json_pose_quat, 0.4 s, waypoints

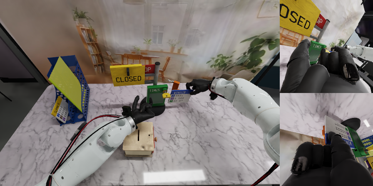R 612 -321 149, -6 69 -72, -100 -9 0, 6, tips 26 -129 190, 22 -147 189, -3 -121 122, 12 -123 89, 27 -118 103. L 491 -40 243, 99 -5 14, -2 -98 -20, 52, tips -27 102 221, -27 164 204, -22 118 121, -8 119 114, 8 117 107. Camera 90 -12 704, 68 0 -73, 0 -100 0
{"right": {"position": [0.612, -0.321, 0.149], "rotation": [0.252, -0.685, 0.625, 0.276], "gripper": 0.006, "thumb": [0.026, -0.129, 0.190], "index": [0.022, -0.147, 0.189], "middle": [-0.003, -0.121, 0.122], "ring": [0.012, -0.123, 0.089], "little": [0.027, -0.118, 0.103]}, "left": {"position": [0.491, -0.040, 0.243], "rotation": [0.058, -0.650, 0.086, -0.753], "gripper": 0.052, "thumb": [-0.027, 0.102, 0.221], "index": [-0.027, 0.164, 0.204], "middle": [-0.022, 0.118, 0.121], "ring": [-0.008, 0.119, 0.114], "little": [0.008, 0.117, 0.107]}}

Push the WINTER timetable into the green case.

{"right": {"position": [0.621, -0.314, 0.144], "rotation": [0.257, -0.684, 0.621, 0.283], "gripper": 0.000, "thumb": [0.025, -0.130, 0.191]}, "left": {"position": [0.491, -0.041, 0.242], "gripper": 0.056, "thumb": [-0.027, 0.103, 0.221]}}
